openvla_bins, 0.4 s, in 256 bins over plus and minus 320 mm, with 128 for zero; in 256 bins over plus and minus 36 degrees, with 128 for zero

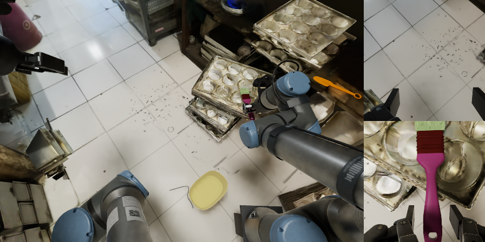R 321 -43 776, 0 20 98, 100 -2 0, 46. L -340 -128 431, 1 -5 100, 100 3 -1, 87. Camera 1007, -1 -44 -90

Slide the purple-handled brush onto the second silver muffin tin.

128 128 129 128 128 128 135 128 128 128 128 128 128 254
